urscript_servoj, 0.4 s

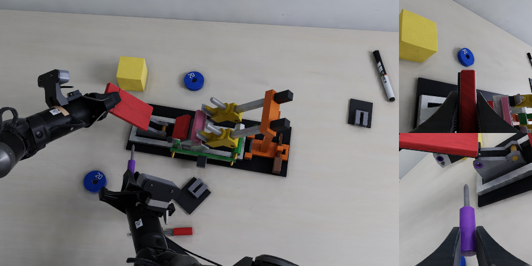R joints 77 128 -72 77 -47 2, 269 154 79, 83 39 -41, 4 -76 -65, 14. L joints 7 97 -46 81 -40 -103, 409 212 154, 68 -54 -49, -10 -73 67, 14. Camera -1 -14 951, 40 4 -91, 10 -99 0
servoj([1.3493, 2.2289, -1.2496, 1.3422, -0.8162, 0.0412]) # right
rq_move(219) # right
servoj([0.1167, 1.6973, -0.7995, 1.4200, -0.6955, -1.8029]) # left
rq_move(219) # left

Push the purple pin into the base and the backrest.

servoj([1.3195, 2.3348, -1.3707, 1.3722, -0.8767, 0.0781]) # right
rq_move(255) # right
servoj([0.1329, 1.7508, -0.8235, 1.4233, -0.7458, -1.8592]) # left
rq_move(255) # left
